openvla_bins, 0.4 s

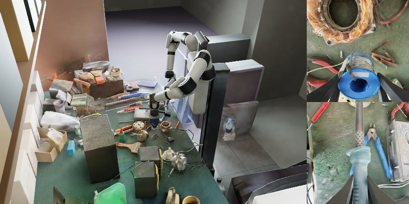R 95 20 2060, -11 98 -19, -99 -13 -10, 17. L 7 153 1853, 1 82 57, 2 57 -82, 48. Camera 1244, 0 -83 -56

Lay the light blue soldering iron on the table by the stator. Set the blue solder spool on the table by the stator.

142 135 129 127 116 125 0 127 128 128 128 129 129 13
